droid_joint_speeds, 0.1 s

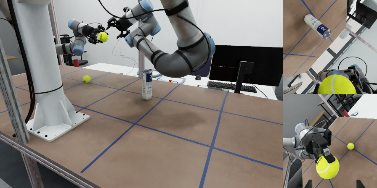R joints 56 -54 104 -26 143 69, 459 -72 459, 2 85 -53, 65 -41 -64, 87. L joints -47 -132 -90 -179 -129 -160, 458 -8 428, -1 -96 -28, 67 -22 71, 68. Camera -507 -817 520, 81 44 -38, 48 -88 1

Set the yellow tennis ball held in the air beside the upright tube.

[0.00, 0.01, -0.01, 0.01, 0.00, 0.02, 0.00, 0.01, 0.01, 0.00, -0.01, 0.02, 0.02, 0.69]
